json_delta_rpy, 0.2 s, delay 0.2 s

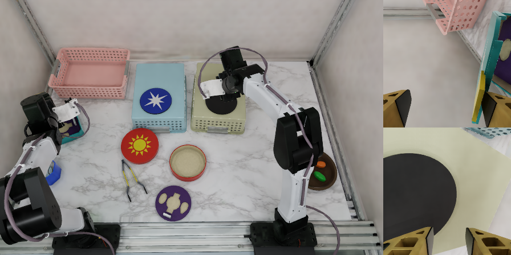R 481 -135 145, 50 14 -85, 82 23 52, 31. L 382 457 172, 79 38 -49, -43 -22 -87, 65. Camera -170 -2 969, 51 -2 -86, -1 -100 1

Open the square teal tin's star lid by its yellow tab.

{"right": {"grip": 0.32}, "left": {"grip": 0.71}}
